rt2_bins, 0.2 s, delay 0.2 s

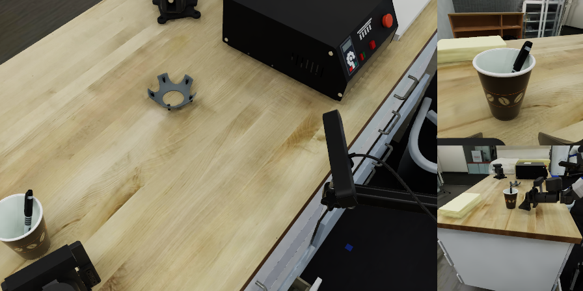R 552 83 29, 98 7 -21, 7 -100 1, 74. Camera 134 4 786, 53 -32 -79, -51 -86 1

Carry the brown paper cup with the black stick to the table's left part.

0 123 127 129 128 128 128 1
